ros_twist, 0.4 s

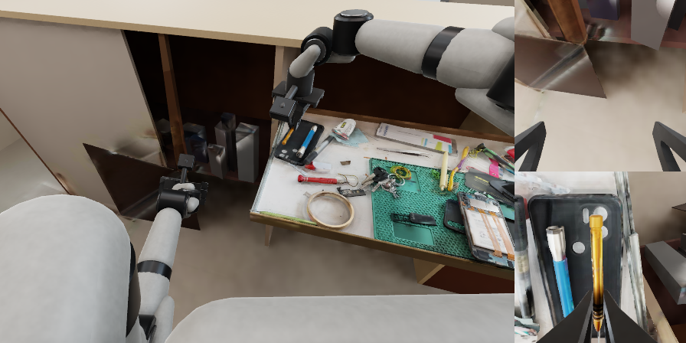R 580 -41 56, -2 0 -100, 47 88 0, 8. L 598 273 -195, 75 13 -65, -1 -98 -21, 89. Base. Camera 63 60 419, 70 -2 -71, -2 -100 1

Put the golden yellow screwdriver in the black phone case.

right_twist: {linear: {x: 0.004, y: 0.015, z: -0.006}, angular: {x: 0.00, y: -0.02, z: 0.03}}
right_gripper: {position: 0.000}
left_twist: {linear: {x: 0.000, y: 0.000, z: 0.000}, angular: {x: 0.00, y: 0.00, z: 0.00}}
left_gripper: {position: 0.089}
cmd_vel: {linear: {x: 0.000, y: 0.000}, angular: {z: 0.002}}
